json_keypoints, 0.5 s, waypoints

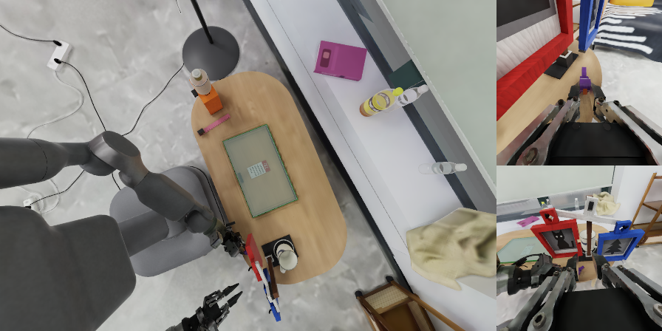R 226 -307 192, 89 5 -45, 6 -100 0, 29. L 280 -261 30, 34 -80 -50, -92 -39 0, 17. Camera 411 54 841, 2 6 -100, 93 -37 0
{"right": {"points": [118.8, -312.5, 246.2, 224.6, -282.1, 192.5, 227.3, -331.0, 192.5]}, "left": {"points": [239.6, -164.6, 89.7, 263.0, -267.7, 30.1, 297.1, -253.4, 30.1]}}

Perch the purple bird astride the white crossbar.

{"right": {"points": [74.4, -358.4, 278.4, 167.4, -315.6, 210.9, 176.7, -365.1, 211.1]}, "left": {"points": [221.2, -163.6, 107.9, 252.6, -263.3, 48.2, 271.0, -255.6, 48.3]}}
